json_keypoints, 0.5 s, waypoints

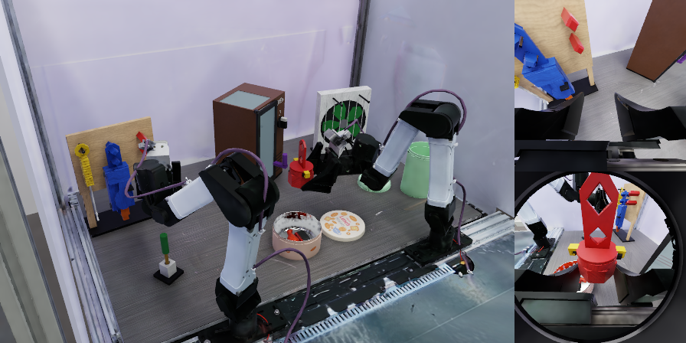R 274 -17 163, 16 98 11, 99 -16 4, 67. L 404 350 189, 93 -36 -11, -36 -93 -2, 60. Camera -624 606 853, 75 -40 -52, -47 -88 0
{"right": {"points": [254.7, -134.5, 149.3, 230.9, -9.7, 160.9, 316.3, -23.8, 164.7]}, "left": {"points": [293.0, 393.1, 202.6, 389.9, 313.1, 187.9, 418.8, 387.8, 189.8]}}

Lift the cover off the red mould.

{"right": {"points": [254.7, -134.5, 149.4, 251.0, -13.0, 161.8, 296.2, -20.5, 163.7]}, "left": {"points": [275.1, 294.4, 261.7, 293.8, 174.1, 227.6, 364.5, 210.8, 229.9]}}
